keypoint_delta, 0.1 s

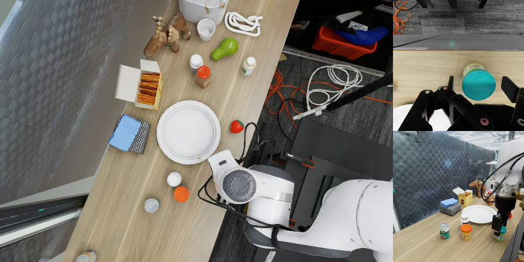R 87 995 -31, 0 100 0, -36 0 -93, 79. Camera 1040, -1 99 13, 100 1 0

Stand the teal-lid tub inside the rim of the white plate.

R498505499501499497502500507
